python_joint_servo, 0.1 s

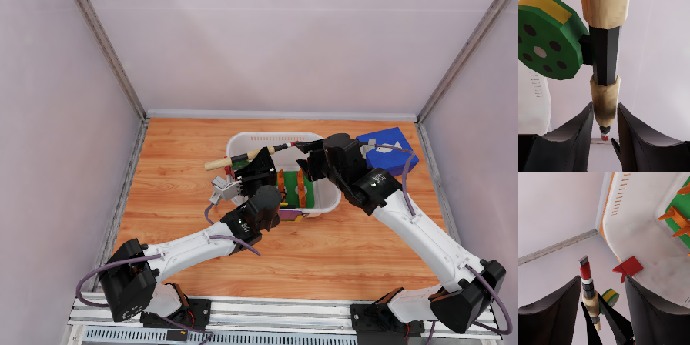R joints 37 84 84 -33 16 100, 365 -44 309, 80 27 -53, -50 -18 -85, 46. L joints -56 84 57 24 -70 -94, 354 59 312, 97 26 -3, 2 2 100, 23. Camera -89 48 970, 51 3 -86, 3 -100 -1
right.servo_j([0.648, 1.468, 1.471, -0.583, 0.275, 1.739])
right.gripper.move(0.046)
left.servo_j([-0.969, 1.473, 0.988, 0.427, -1.226, -1.636])
left.gripper.move(0.023)

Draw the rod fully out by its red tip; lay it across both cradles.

right.servo_j([0.630, 1.502, 1.489, -0.503, 0.257, 1.717])
right.gripper.move(0.045)
left.gripper.move(0.000)
